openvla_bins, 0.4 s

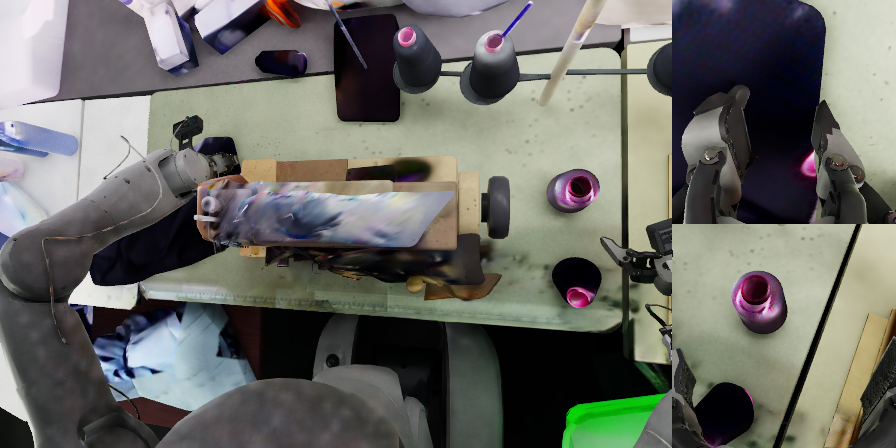R 469 -2 642, -9 -73 68, 90 -35 -26, 121. L -274 -154 1069, 17 -24 96, 92 -31 -24, 41. Camera 947, -30 -5 -95

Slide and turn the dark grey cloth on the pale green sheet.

128 128 128 128 128 128 255 127 125 126 128 128 128 88
